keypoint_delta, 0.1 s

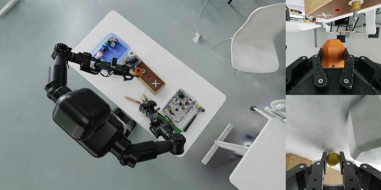R 22 1296 189, -23 73 64, -94 0 -34, 25. L -30 1128 359, 97 24 -8, 8 0 100, 49. Camera 1316, 0 98 18, 100 0 0

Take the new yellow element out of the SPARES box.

R501501499515501505485500494 L500500500497499456504500543
